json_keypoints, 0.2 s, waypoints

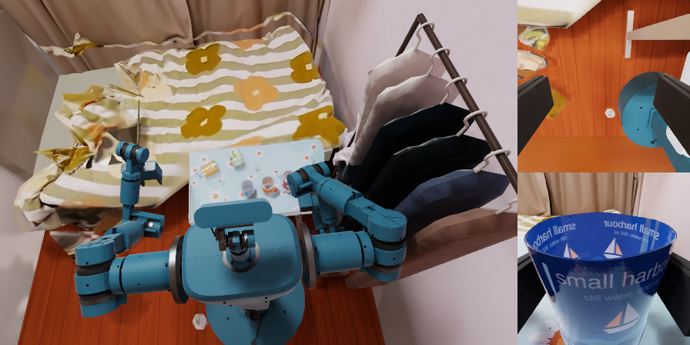R 435 -319 67, 99 -1 -13, -1 -100 0, 64. L 474 410 130, 4 -1 -100, 0 -100 1, 72. Camera -165 -43 1324, 47 -3 -88, -10 -99 -2
{"right": {"points": [315.7, -318.0, 82.5, 434.9, -276.9, 66.8, 434.4, -360.6, 66.8]}, "left": {"points": [469.9, 411.2, 249.4, 474.2, 364.1, 129.9, 474.1, 456.1, 129.1]}}

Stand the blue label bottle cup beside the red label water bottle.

{"right": {"points": [316.0, -317.4, 83.8, 435.3, -278.6, 66.6, 434.3, -359.1, 66.8]}}
